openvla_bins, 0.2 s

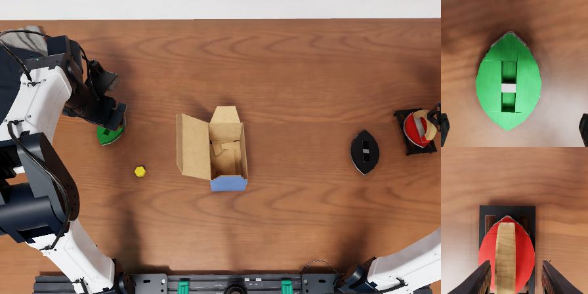R 527 -77 762, -1 -12 99, 99 -11 0, 38. L -291 -73 791, 4 23 97, 95 30 -11, 92. Camera 795, 0 -34 -94

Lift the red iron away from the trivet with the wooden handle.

128 128 128 128 128 128 97 128 128 128 128 128 128 248
